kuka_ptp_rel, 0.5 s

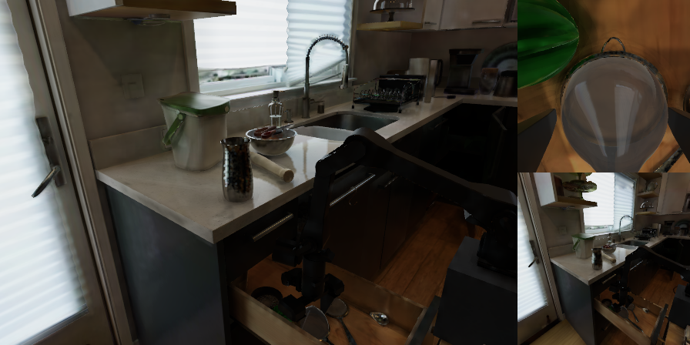R joints 14 160 76 -7 -4 25, 336 97 -280, -2 6 -100, -18 -98 -5, 86. Camera -7 651 379, 64 -68 -36, -74 -67 -3

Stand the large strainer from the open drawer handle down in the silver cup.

PTP_REL {A1 0.11, A2 0.04, A3 0.07, A4 -0.11, A5 0.13, A6 0.19}
GRIP(73.8)
